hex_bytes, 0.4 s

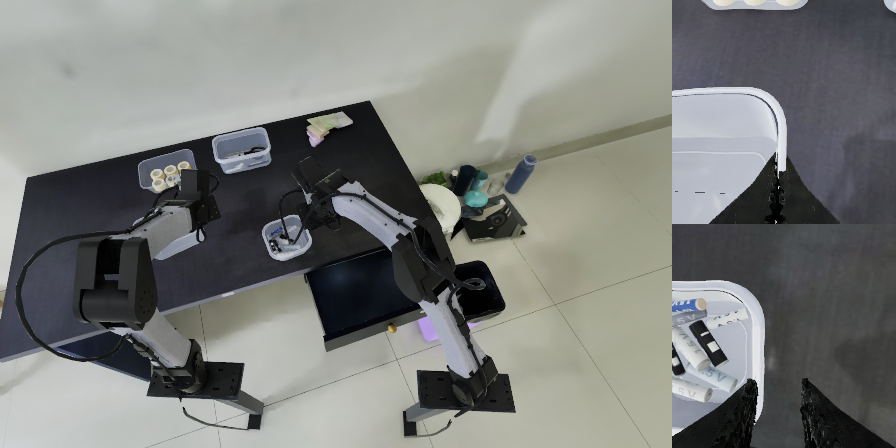R -70 818 524, -25 93 27, 90 12 41, 28. L -390 809 552, -37 75 54, 89 12 45, 1. Camera 900, -1 85 53, 100 1 0

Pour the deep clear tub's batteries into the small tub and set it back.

800801804800800800B508057E68058037F77ECFFF
